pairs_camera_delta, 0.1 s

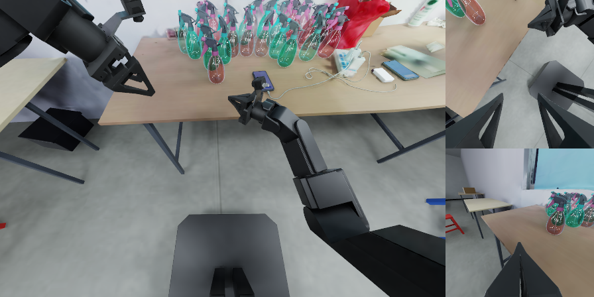R 29 -169 473, -81 -48 33, 58 -71 41, 0. L -176 -144 307, 34 23 91, 61 69 -40, 59. Base. Camera 450, 0 -50 -86

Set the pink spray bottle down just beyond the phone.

R: position x=+0 y=+0 z=+0 | L: position x=+0 y=+0 z=+0 rotation rx=+0.0 ry=+0.0 rz=+0.1 grip=+1 | base forward=+10 left=+2 turn_left=-0.5
